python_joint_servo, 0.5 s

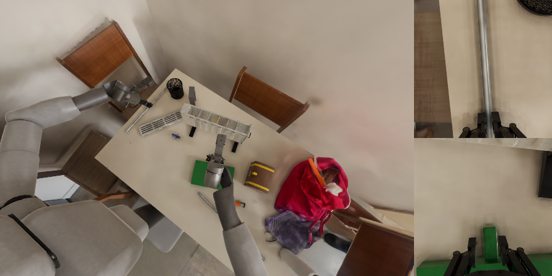R joints 67 44 -86 -98 114 45 -45, 481 -125 56, 38 17 -91, 41 -91 0, 27. L joints -63 57 80 -75 -108 51 28, 517 378 11, 32 0 -95, -1 -100 0, 8. Camera 353 -161 871, 22 16 -96, 58 -81 0
right.servo_j([1.171, 0.763, -1.508, -1.702, 1.984, 0.788, -0.794])
right.gripper.move(0.027)
left.servo_j([-1.107, 0.990, 1.400, -1.303, -1.876, 0.891, 0.491])
left.gripper.move(0.008)

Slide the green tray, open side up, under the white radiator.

right.servo_j([1.176, 0.720, -1.527, -1.616, 1.993, 0.844, -0.766])
left.servo_j([-1.104, 0.989, 1.403, -1.301, -1.877, 0.894, 0.491])
left.gripper.move(0.000)
